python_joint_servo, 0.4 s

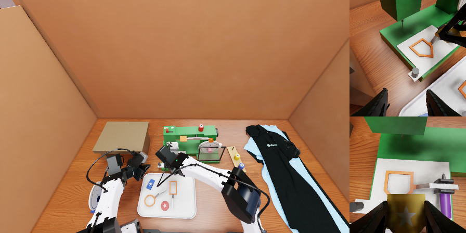R joints 54 116 88 -33 27 40, 353 98 125, 63 8 -77, 11 -99 -1, 39. L joints 22 70 35 -20 45 45, 301 244 150, 65 -50 -57, -61 -79 0, 42. Camera -41 52 863, 70 5 -71, 3 -100 -3
right.servo_j([0.947, 2.033, 1.544, -0.577, 0.464, 0.705])
right.gripper.move(0.039)
left.servo_j([0.382, 1.218, 0.617, -0.353, 0.779, 0.780])
left.gripper.move(0.042)

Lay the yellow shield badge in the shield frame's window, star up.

right.servo_j([0.956, 2.199, 1.665, -0.582, 0.530, 0.778])
right.gripper.move(0.029)
